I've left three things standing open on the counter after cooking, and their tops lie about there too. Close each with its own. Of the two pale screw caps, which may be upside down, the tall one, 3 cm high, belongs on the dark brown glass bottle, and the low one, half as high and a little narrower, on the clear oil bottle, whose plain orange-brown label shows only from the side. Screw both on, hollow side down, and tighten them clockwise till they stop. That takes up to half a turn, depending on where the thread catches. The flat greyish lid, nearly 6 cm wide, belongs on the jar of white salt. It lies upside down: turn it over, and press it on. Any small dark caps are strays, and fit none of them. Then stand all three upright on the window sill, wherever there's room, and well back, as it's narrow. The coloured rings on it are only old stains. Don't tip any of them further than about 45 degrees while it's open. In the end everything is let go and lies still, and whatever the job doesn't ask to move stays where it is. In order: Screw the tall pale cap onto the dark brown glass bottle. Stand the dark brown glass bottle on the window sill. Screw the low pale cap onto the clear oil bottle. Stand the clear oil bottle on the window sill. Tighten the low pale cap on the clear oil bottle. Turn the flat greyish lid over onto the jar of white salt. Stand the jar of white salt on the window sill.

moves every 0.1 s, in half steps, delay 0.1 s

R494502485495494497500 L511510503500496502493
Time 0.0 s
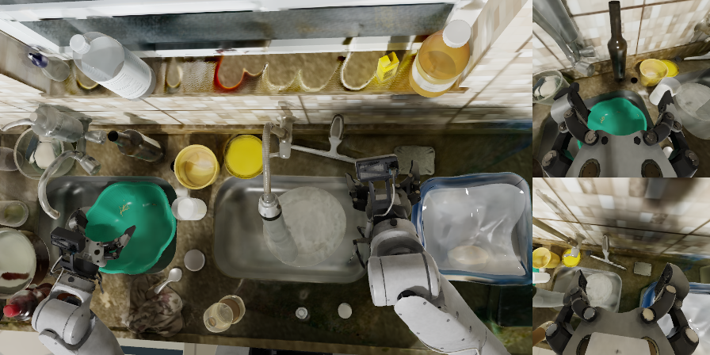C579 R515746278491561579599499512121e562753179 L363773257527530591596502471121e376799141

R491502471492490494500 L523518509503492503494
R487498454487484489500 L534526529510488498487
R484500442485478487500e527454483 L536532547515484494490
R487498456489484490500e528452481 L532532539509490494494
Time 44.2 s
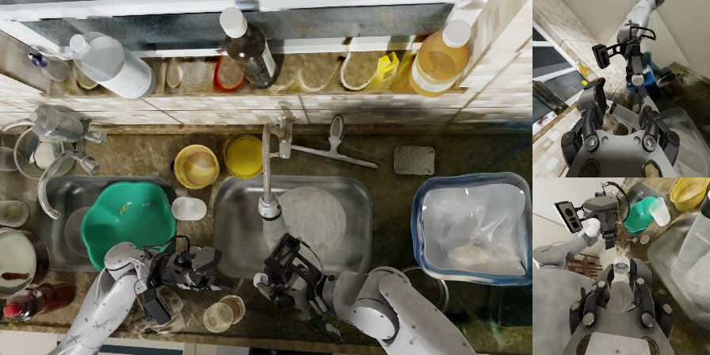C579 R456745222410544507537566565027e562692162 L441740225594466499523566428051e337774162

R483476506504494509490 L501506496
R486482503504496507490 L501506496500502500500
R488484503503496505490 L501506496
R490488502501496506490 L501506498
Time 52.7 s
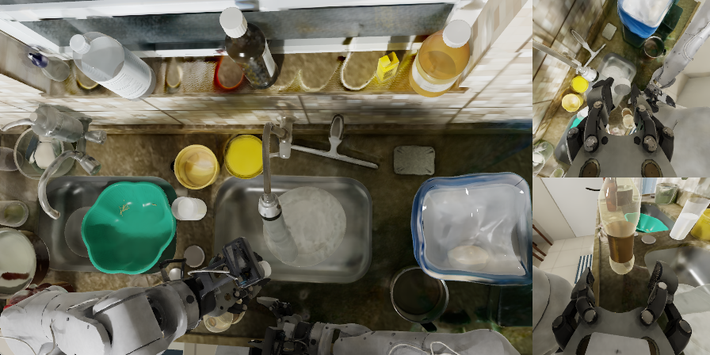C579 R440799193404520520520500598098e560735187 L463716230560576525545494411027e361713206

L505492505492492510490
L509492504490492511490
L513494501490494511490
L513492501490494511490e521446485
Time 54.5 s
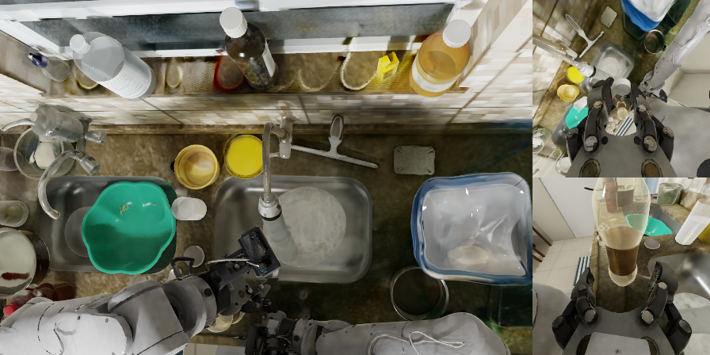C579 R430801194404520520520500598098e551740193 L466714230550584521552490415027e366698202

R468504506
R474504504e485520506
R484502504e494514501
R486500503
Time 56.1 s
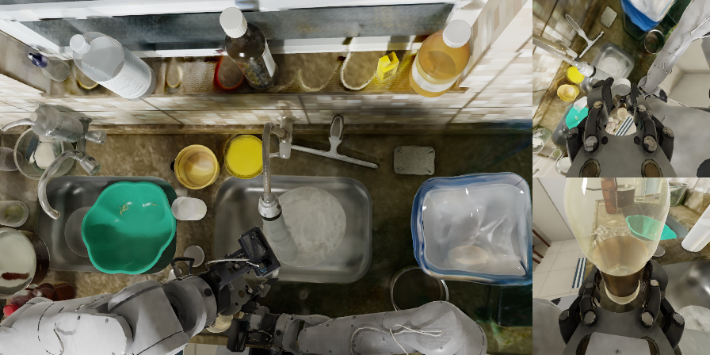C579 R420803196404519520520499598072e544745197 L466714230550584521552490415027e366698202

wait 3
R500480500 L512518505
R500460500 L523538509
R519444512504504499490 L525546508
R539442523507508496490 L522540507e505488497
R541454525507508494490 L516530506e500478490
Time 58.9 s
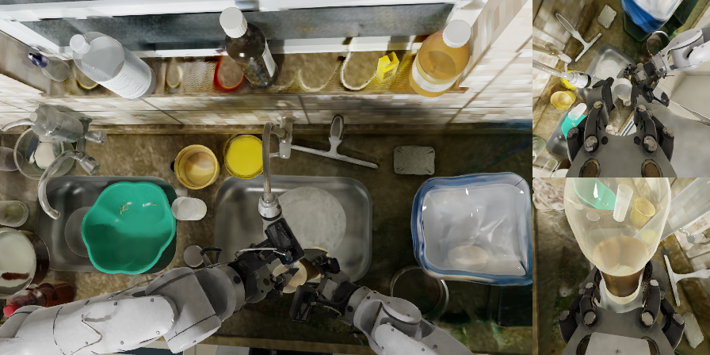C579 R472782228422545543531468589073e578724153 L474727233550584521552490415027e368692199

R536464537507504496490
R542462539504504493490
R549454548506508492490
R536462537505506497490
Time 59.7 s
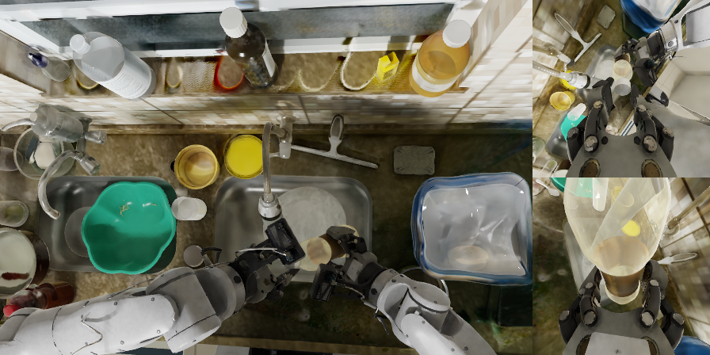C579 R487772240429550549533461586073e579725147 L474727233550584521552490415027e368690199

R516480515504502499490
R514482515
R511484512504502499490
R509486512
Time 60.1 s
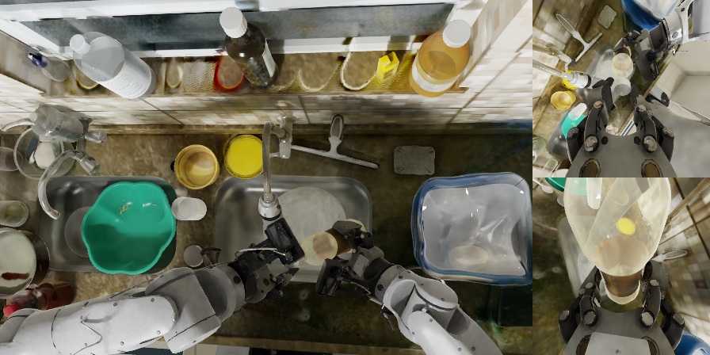C579 R490769243431551551533460585073e579725147 L474727233550584521552490415027e368690198

R509486510
R509484512501500498490
R506486509
R501490506e500506500
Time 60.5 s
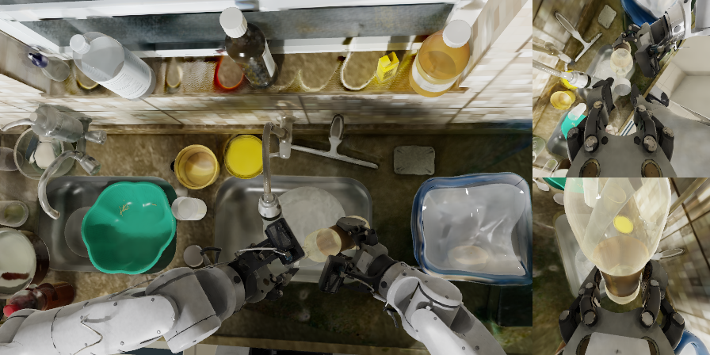C579 R492768244431552551533459585073e579725147 L474727233550584521552490415027e368690198

R499494502
R500496500
hold
R500496500
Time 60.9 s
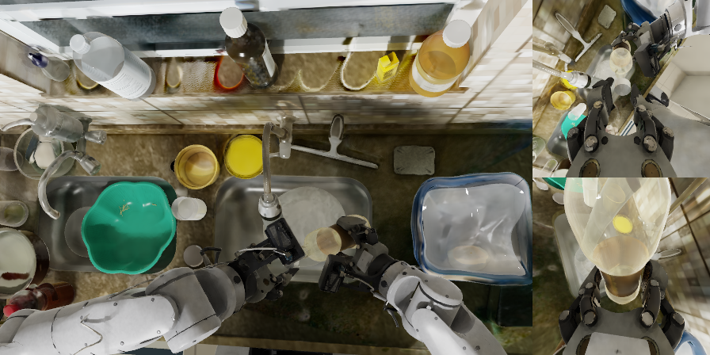C579 R492767245432552551533459585073e579725147 L474727233550584521552490415027e367690198

hold
hold
L505512505
L510522508
L514530507
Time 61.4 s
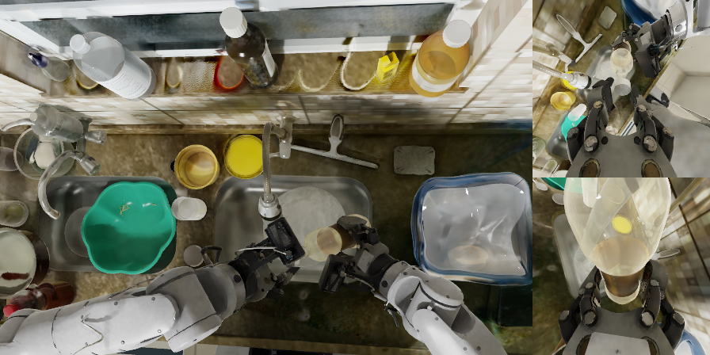C579 R492767245432551552533458585073e579725147 L474728234551584521552490415027e368690198

L516530506
L514526505
L509522504
L507518502
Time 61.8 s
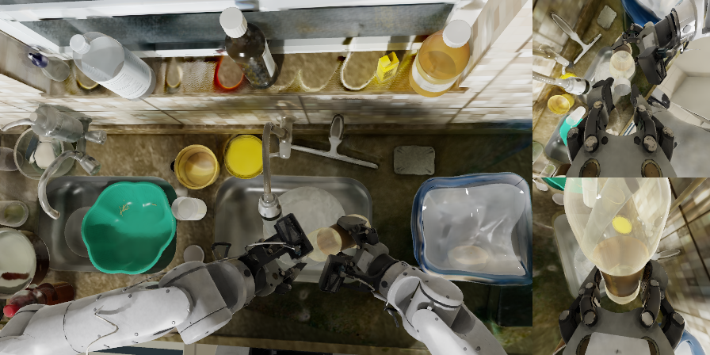C579 R492767245432551552533458585073e579726147 L477732235551584521552490415027e370692200

L507516502
L509516502
L509516502
L509514502
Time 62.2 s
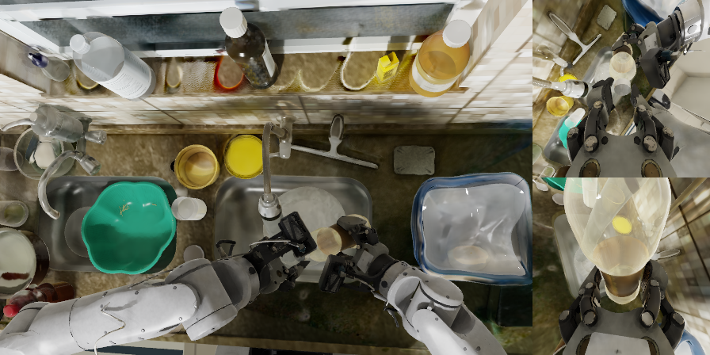C579 R492767245432551552533458585073e579726147 L478735236550584521552490415027e371692201

L504510501
L504508499
R498498500 L502508500
L502508500
L502508500
L502508500
R498498499 L502506500
R498498499 L502506500
R498498499 L501506498
R498498499 L501506498
R498498499 L502506500
R498498499 L502506500
L502506500
L504510499
L506514501
R498496499 L504512501510518506490
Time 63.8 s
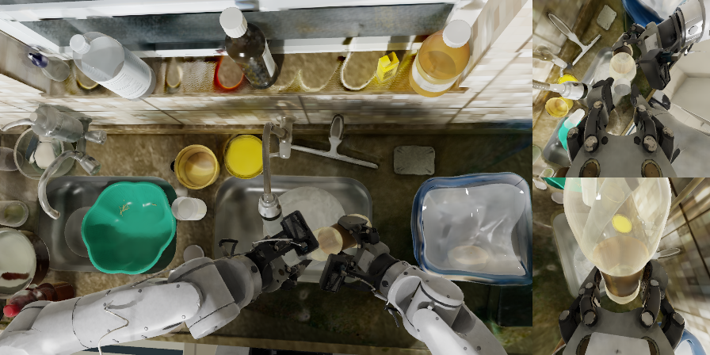C579 R493767245432552552533458585072e579726147 L479736236551584521552490415027e371693201

R496496499 L504510499521534509490
R495494497 L502510500535556516490
R495494497 L500510498545574522490
R495494497 L500510498547578524490e506514509
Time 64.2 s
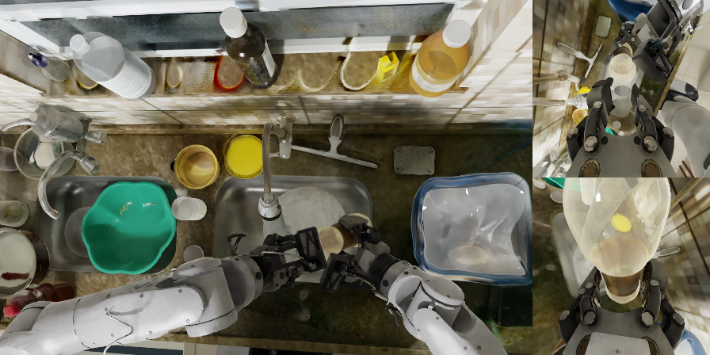C579 R493768245432552552533459585072e579726147 L480736236551583521521512403028e372693201

R496494499 L500510500546576522490e505522513
R496494499 L502508500544576520490
R496494499 L502510500544578520490
R496496499 L502508500546578520490
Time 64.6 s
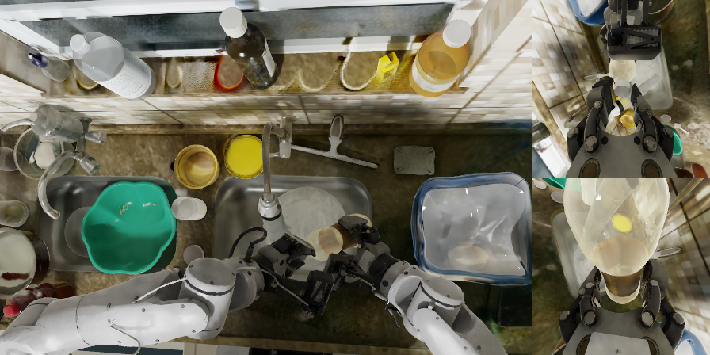C579 R493768245432552552533459585072e579726147 L479736236550584521461544420028e372694202

R496494499 L504508499546576520490
R496494499 L504508499544576520490
R493494498 L494510501552582526490e510416450
R493494496 L487514505561596532490e510436458
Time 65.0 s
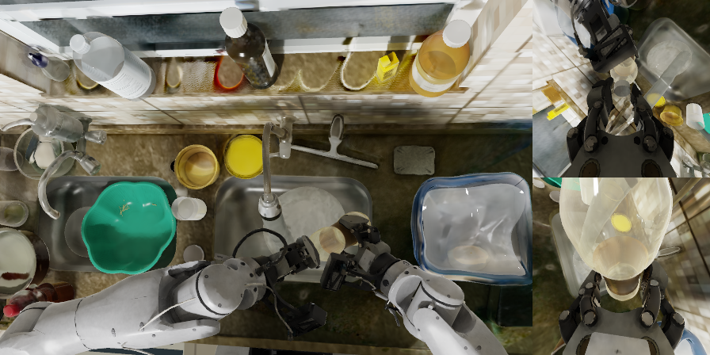C579 R493768246433552552534458585072e579726147 L482735235554582521427557462028e372691200

R493496496 L481516505569608539490e511444462
R492496494 L478518503574616542490e513448462
R490496492 L472522503579622547490e512454466
R490496492 L466524504582624550490e511464470
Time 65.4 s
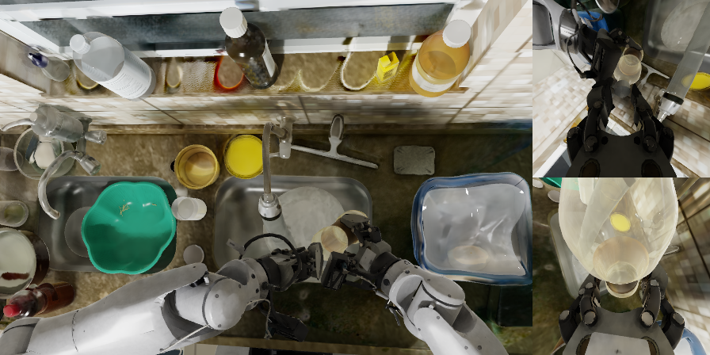C579 R494767246433552553534458584073e579726147 L484735235557580521418553521028e374683195

R490496492 L466524506580616548490e509474479
R493496496 L471522507570602543490
R495496497 L486516503555584530490
R496496499 L498508500546578522490
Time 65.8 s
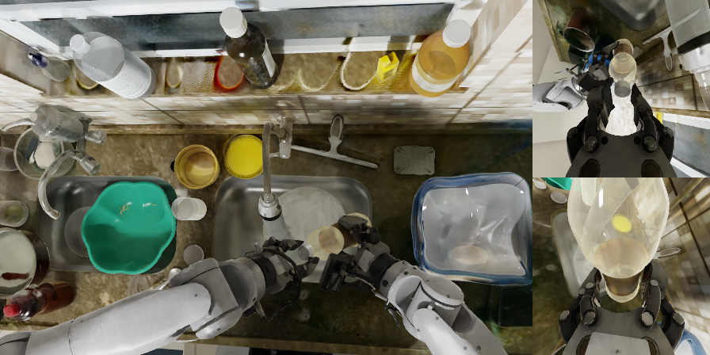C579 R493767245432552552533459585072e579726147 L480737236551583522456504590028e375679191

R498496499 L500508500546578522490
R498496499 L500506500537560516490
R498496500 L500506500526542512490
R498496500 L501506498512522507490
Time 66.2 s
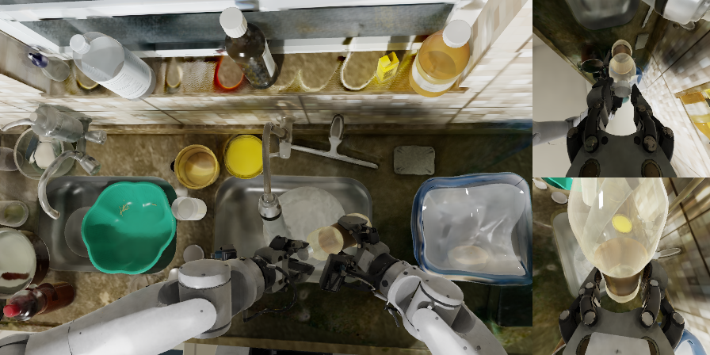C579 R492767245432552552533459585072e579725147 L479737236550584522506471596028e375678191

R498496500 L501506498502506501490
L501506498
L501506498
L501506498
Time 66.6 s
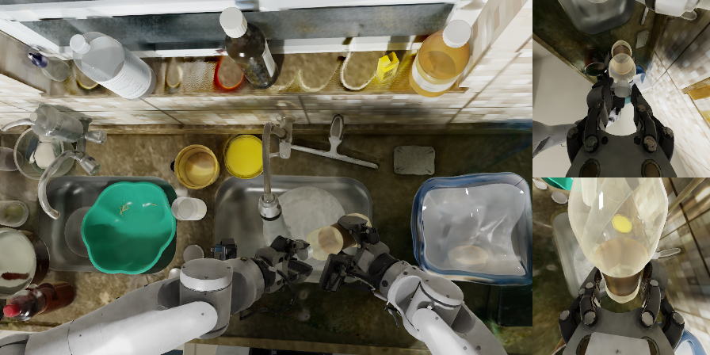C579 R492767245432552552533459585072e579725147 L479737236550584522512468594028e375678191

L501506498
L501506498
L501506498
L501506498
L501506498
L501506498
L501506498
L501506498
L501504498
L499500496
L499502496498500500521
L500502498500500500521
R504504501 L501502498500500500514
R511510503
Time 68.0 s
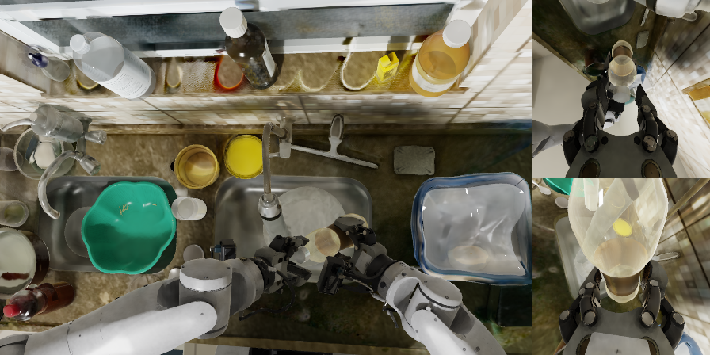C579 R491765244430550551532458585072e579725147 L479737236550584522512469594046e375678191

R509510502
R507506502
R505504503
R502502501
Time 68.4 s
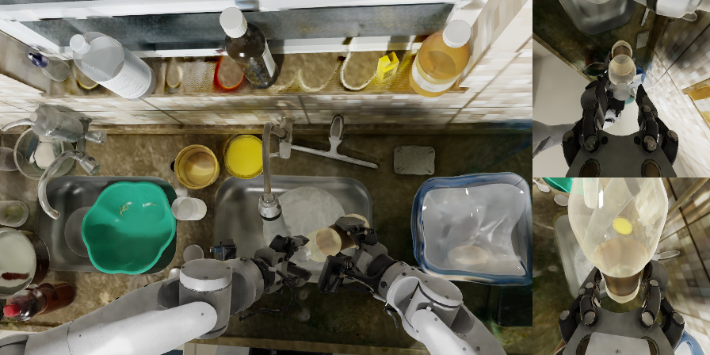C579 R491766245431551551532458585072e579725147 L479737236550584522512469594047e375678191

hold
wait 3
L502494500
L501488498
L500490500491484496500
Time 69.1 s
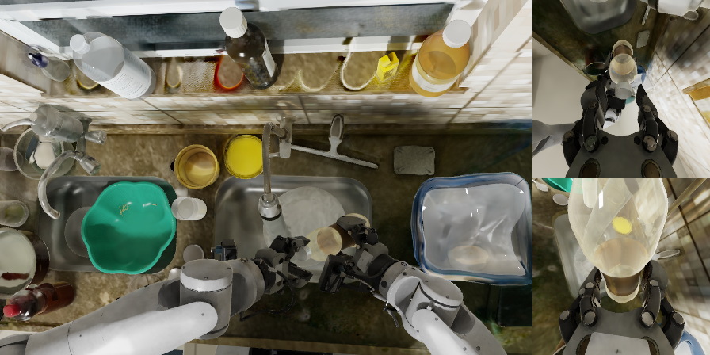C579 R492766245431551552533458585072e579725147 L479737235550584521512469594047e375678191

L500496500480466493500
L499500502466444488500
L499500502456428482500
L498500500454422480500
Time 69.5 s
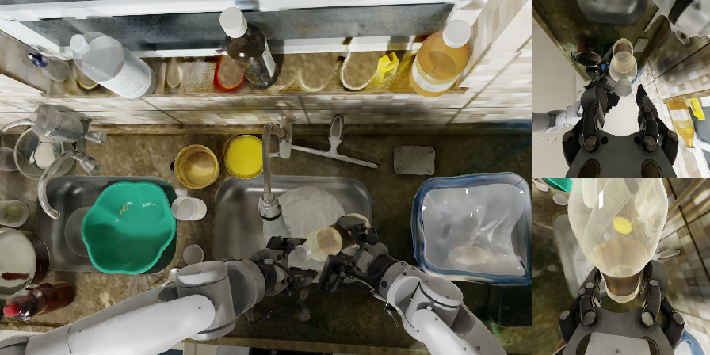C579 R492766245431551552533458585072e579725147 L480736235550584521478489597047e375677190

L498500499454422480500
L500500498454424480500
L500500500454424480500
L500500500454424480500
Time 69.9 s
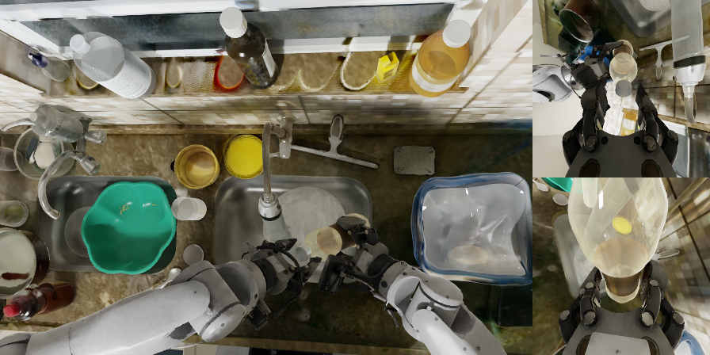C579 R492766245431551552533458585072e579725147 L480736235549584522428525564047e375679192

L500498500454424478500
L500498500453424476500
L502498500451424477500
L501500498452424479500
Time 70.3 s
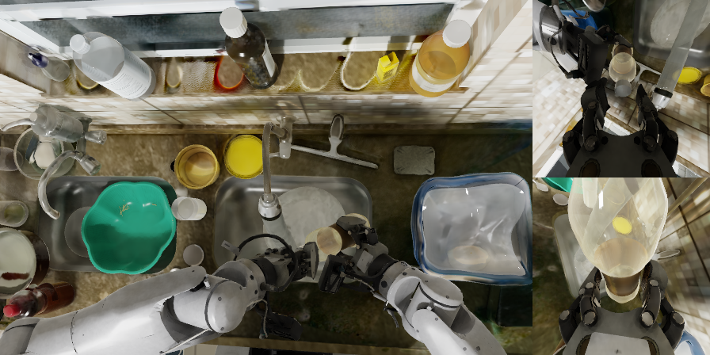C579 R492766245431551552533458585072e579725147 L480736235550584522414550503047e374683195

L497500503450414479500e520444454
L495502503443404479500e528426440
L490500509439392478500e530428437
L484502512433382477500e527442444
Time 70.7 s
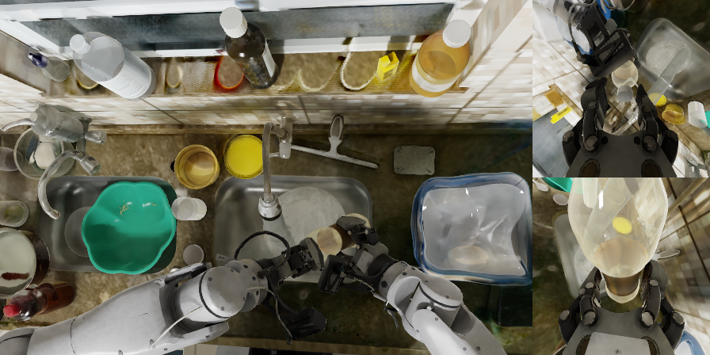C579 R492766245431551552533458585072e579725147 L482735234552583519430555454047e376679192

L482502513428376476500e522456455
L482504511426374477500e515472470
L481506507424376477500e508486484
L484506500427384479500
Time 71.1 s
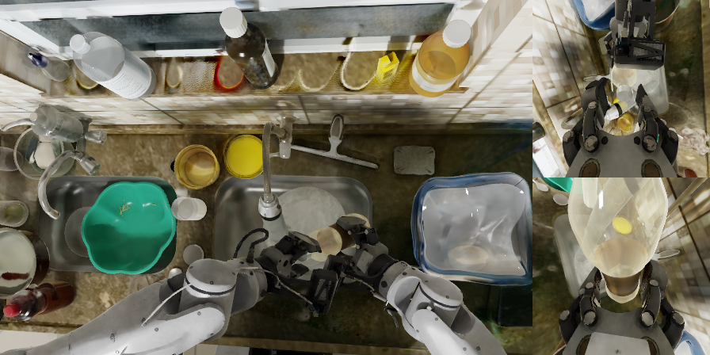C579 R492766245431551552533458585072e579725147 L482735236552582522484535408047e379673186

L489504497435396479500
L496502499459432483500
L496502501473456490500e487514515
L497500503486478495500e489514515
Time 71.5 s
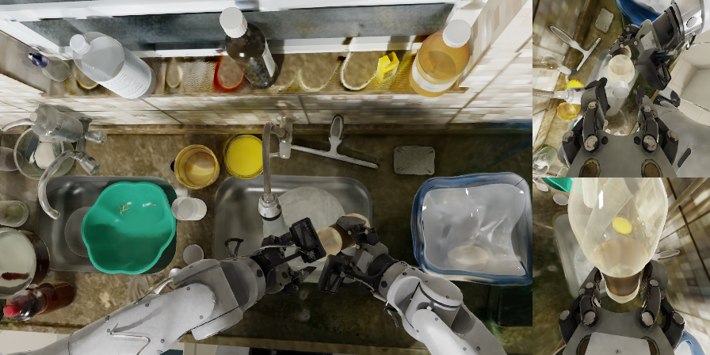C579 R492766245431551552533458585072e579725147 L480736236550584521547495412047e379672186

L502498500497496497500
hold
hold
hold
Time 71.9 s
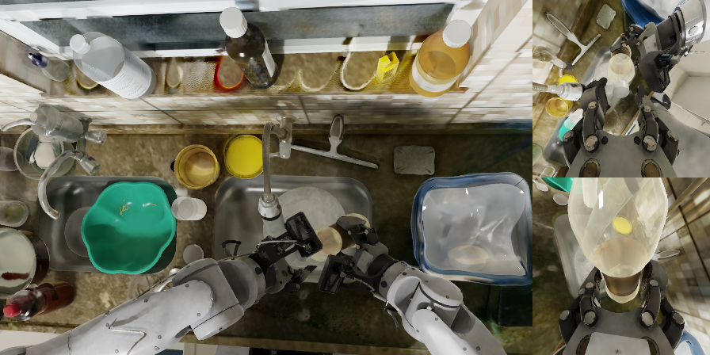C579 R492766245431551552533458585072e579725147 L480736236550584521552491415047e378674187

L499498502
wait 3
L499498502
L497498503
L499500502500500500492
L498500500498500500492
L500500500498500500484
L500500500500500500484
L500502500500500500484
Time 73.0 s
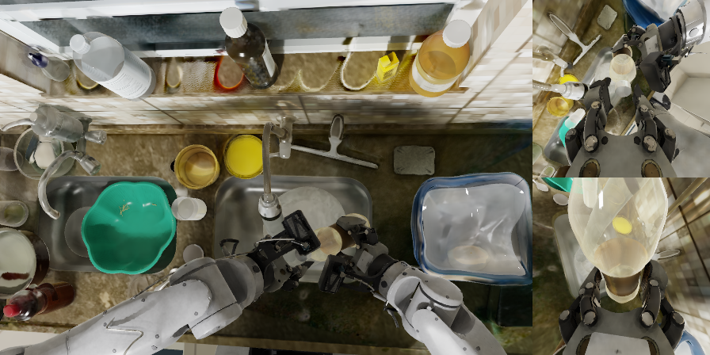C579 R492766245431551552533458585072e579725147 L479735236550584521552491415032e377674187

L500502500500500500484
L500502500500500500484
L500502500500500500492
L500500500500500500492
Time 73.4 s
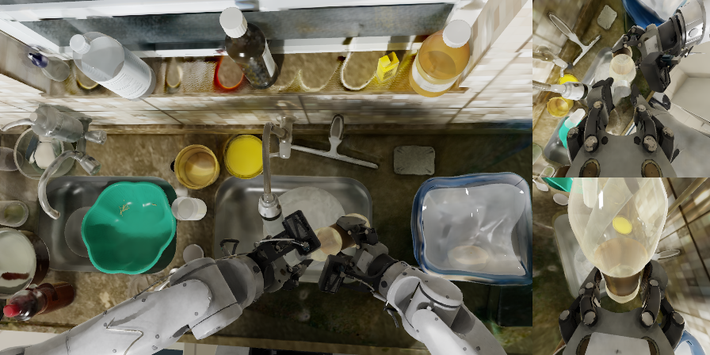C579 R492767245431551552533458585072e579725147 L479735236550584521552491415027e377674187

L502506501500500500492
L505510503
L507514502
L506510501507514502490
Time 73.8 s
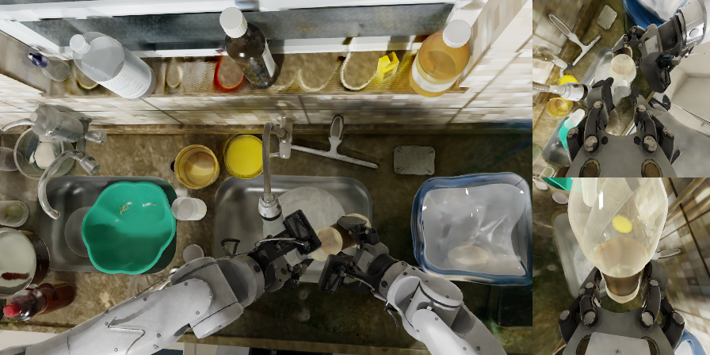C579 R492767245432552552533459585072e579725147 L480736237550584522552491415027e378674187

R496494499 L504506499514526507490
R496494499 L502506500523542511490
R496494499 L502506500532554515490
R496494499 L502506500535556516490
